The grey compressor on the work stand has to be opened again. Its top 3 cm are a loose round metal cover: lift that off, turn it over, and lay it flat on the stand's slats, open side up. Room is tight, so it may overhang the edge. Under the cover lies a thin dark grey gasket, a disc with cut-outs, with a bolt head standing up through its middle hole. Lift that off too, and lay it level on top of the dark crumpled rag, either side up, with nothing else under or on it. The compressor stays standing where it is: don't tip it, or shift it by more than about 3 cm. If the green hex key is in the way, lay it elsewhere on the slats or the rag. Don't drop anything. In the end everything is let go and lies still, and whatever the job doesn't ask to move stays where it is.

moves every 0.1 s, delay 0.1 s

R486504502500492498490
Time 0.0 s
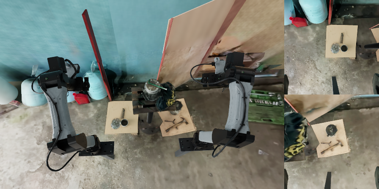C562 R594671359497589546600502504098 L421671351498589545600499508098

R471508505499485497490
R472508504499485497495
R470508505499484496490
R468510507499482495490
R473509506499484496494
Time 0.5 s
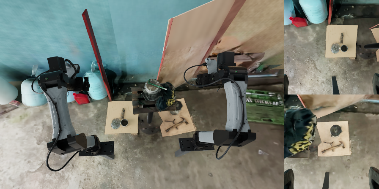C562 R584673360491589545598499520082 L421671351498589545600499508098

R471511506499483496489
R468511507499481495489
R472509505499484496495
R469511506499482496490
R467510507499481495490
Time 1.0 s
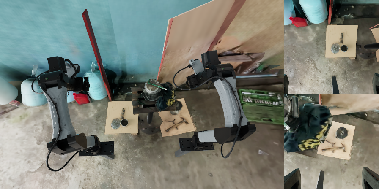C562 R571677362486590540590495543067 L421671351498589545600499508098

R472508505499483496494
R469509506499482496490
R467506508501480496490
R471502506502483497494
R467502507502481497489
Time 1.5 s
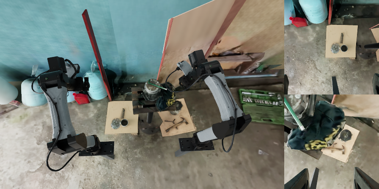C562 R559682364482593533578492563051 L421671351498589545600499508098

R465503508501480496490
R471501507501483497495
R467504507501481497489
R466506505500480496489
R471502505500483497494
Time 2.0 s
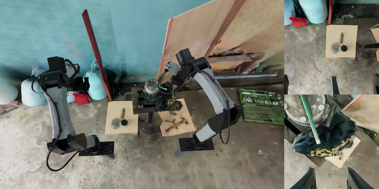C562 R547685367480594528561489578033 L421671351498589545600499508098

R470510505498482496492
R473515504496483496492
R475516503496484496495
R480519501494488496500
R489518499494493496500
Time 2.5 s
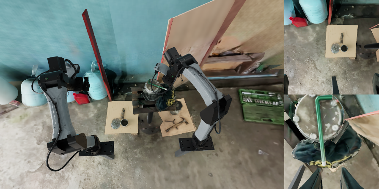C562 R536691371480595522543489589023 L421671351498589545600499508098

R494516499494496497500
R495514498494497497500
R496510498495497498500
R496509498495498498500
R497508497496498499500
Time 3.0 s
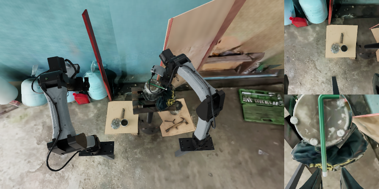C562 R535697372483597516540492591023 L421671351498589545600499508098

R497508497496498499500
R497508497495498499500
R497511497495498498500
R497509497495498499500
R498504496496498499500
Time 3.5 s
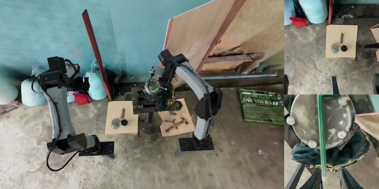C562 R534700373484598513540494592023 L421671351498589545600499508098

R498500496497498500500
R498500496497499500500
R498500495497499500500
R498501495497499500500
R498501495497499500500
R498501495497499500500
R498501495497499500500
R498501495497499500500
R498501495497499500500
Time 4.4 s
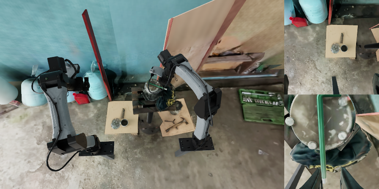C562 R534701373484598513539494592023 L421671351498589545600499508098

R499500496
R500500497
hold
hold
hold
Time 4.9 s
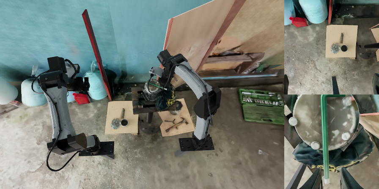C562 R533701372484598511539496592023 L421671351498589545600499508098

R498506498
R497512497498500499500
R498512496
R498516496497500498500
R499518497497501498500
R499518497497502498500
R500517498497502498500
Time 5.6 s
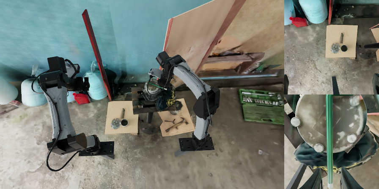C562 R533704371485599509538498593023 L421671351498589545600499508098

R500516499497502498500
R500515499497501498500
R501516499497501498500
R501516499497501498500
R501513498497501498500
